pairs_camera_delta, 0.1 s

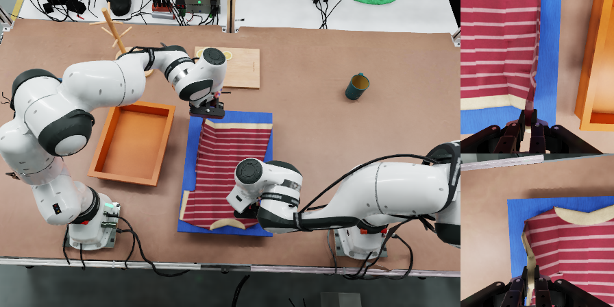R 94 159 1130, 13 34 93, -99 2 14, 12. L -101 -154 1252, -16 38 91, -99 -9 -14, 12. Camera 1282, 2 -40 -92

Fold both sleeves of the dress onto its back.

R: position x=-37 y=+2 z=+7 rotation rx=-3.4 ry=+7.3 rz=+0.9 grip=-12 | L: position x=+36 y=+4 z=+20 rotation rx=-1.3 ry=-5.4 rz=+6.9 grip=-12
